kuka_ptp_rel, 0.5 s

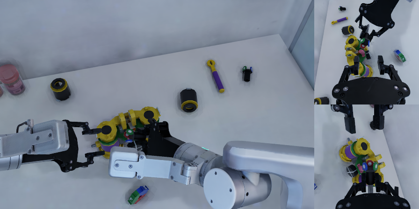R joints 76 47 -92 -114 36 41 -6, 507 -40 150, 70 43 -57, 70 -26 67, 17. L joints -68 50 70 -87 -36 3 -53, 491 56 196, 17 -84 -51, -94 2 -34, 35. Camera 205 -3 744, 53 -12 -84, -21 -98 0

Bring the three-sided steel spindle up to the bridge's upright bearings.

R: PTP_REL {A1 1.07, A2 -1.17, A3 -1.72, A4 -0.69, A5 -3.64, A6 -1.05, A7 -0.30}
R: GRIP(0.0)
L: GRIP(35.9)
